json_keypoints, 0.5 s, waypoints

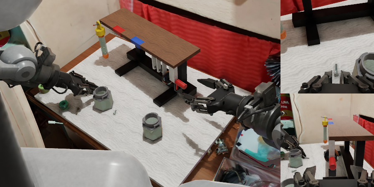R 462 -200 168, 67 70 -26, 72 -69 0, 72. L 575 102 46, 39 -59 -71, -84 -55 0, 20. Camera -123 -199 736, 69 16 -70, 12 -99 -12
{"right": {"points": [382.5, -283.7, 199.5, 429.0, -168.0, 168.2, 495.6, -231.4, 168.0]}, "left": {"points": [528.4, 172.9, 130.6, 557.9, 90.6, 45.9, 591.5, 112.6, 45.8]}}

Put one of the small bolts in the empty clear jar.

{"right": {"points": [382.4, -284.4, 198.4, 428.9, -168.6, 167.2, 495.9, -232.6, 167.1]}, "left": {"points": [529.8, 168.1, 126.8, 564.5, 89.4, 41.9, 589.8, 106.4, 41.9]}}
